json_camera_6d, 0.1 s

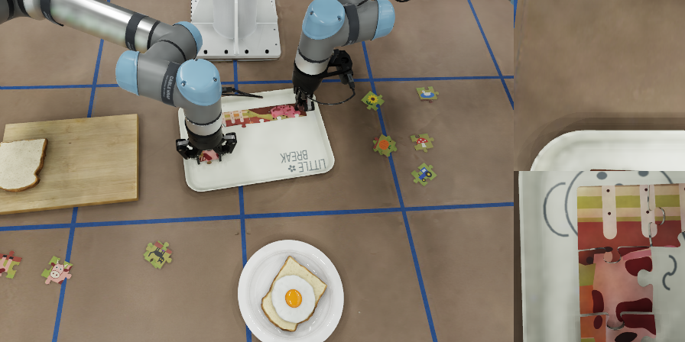R -121 -33 900, -5 40 91, 98 -13 12, 51. L 116 -177 978, -5 41 91, 19 90 -39, 0. Camera 828, 5 -41 -91
{"right": {"position": [-0.121, -0.033, 0.900], "rotation": [-0.167, -0.905, 0.391, 0.984, -0.131, 0.117], "gripper": 0.051}, "left": {"position": [0.116, -0.177, 0.978], "rotation": [0.980, -0.152, 0.126, 0.190, 0.899, -0.394], "gripper": 0.000}}

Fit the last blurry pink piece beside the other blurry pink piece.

{"right": {"position": [-0.122, -0.033, 0.900], "rotation": [-0.167, -0.905, 0.391, 0.984, -0.131, 0.117], "gripper": 0.043}, "left": {"position": [0.118, -0.177, 0.978], "rotation": [0.980, -0.154, 0.123, 0.191, 0.899, -0.393], "gripper": 0.000}}
